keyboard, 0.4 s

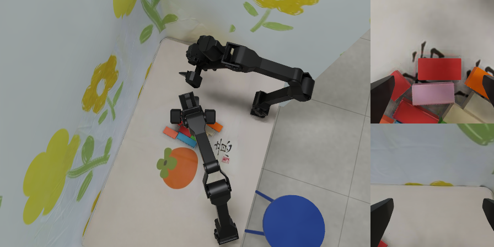R -7 1022 458, -74 63 23, 30 1 95, 86. L 23 1240 309, 1 94 34, 100 -1 -1, 86. Camera 1316, -1 98 21, 100 1 0

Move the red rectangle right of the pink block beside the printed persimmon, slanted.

L> f4 w1 e1 x13
